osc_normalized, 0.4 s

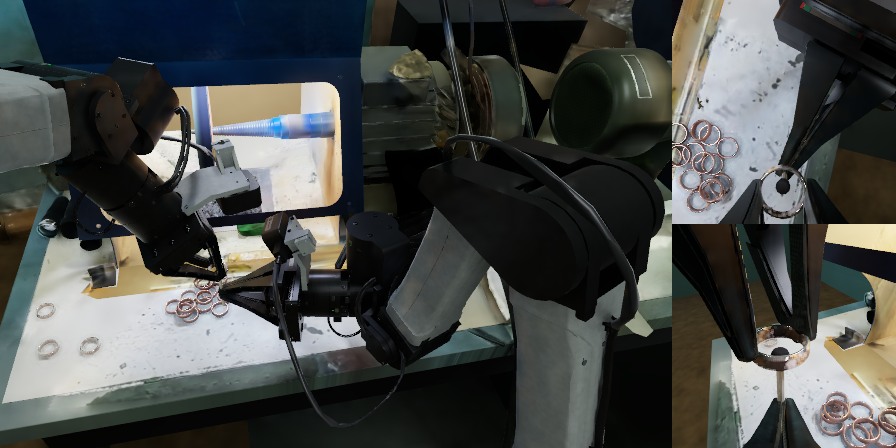R 295 32 107, 19 98 -10, 97 -21 -12, 2. L 302 50 152, 7 -47 -88, -94 -32 10, 22. Camera -78 -2 564, 72 -17 -68, -16 -98 7

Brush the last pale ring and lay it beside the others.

[0.001, 0.000, 0.003, 0.005, -0.004, 0.000, 1.00, -0.003, -0.004, 0.001, -0.007, -0.001, 0.003, 1.00]
